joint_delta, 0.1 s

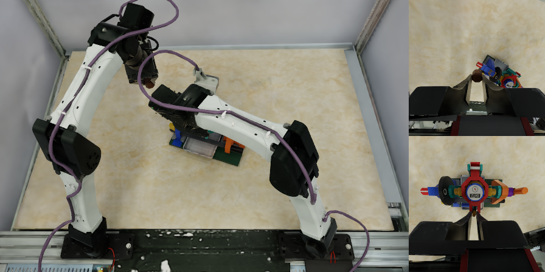R joints 57 118 111 -71 39 70, 308 7 157, 58 -21 -79, -31 -95 2, 12. L joints -21 114 125 -74 -11 -31, 419 158 239, 49 1 -87, 19 -98 9, 26. Camera -167 -35 953, 49 4 -87, 1 -100 -4

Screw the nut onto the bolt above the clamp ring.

R487504512503508495495 L500500500500500500474
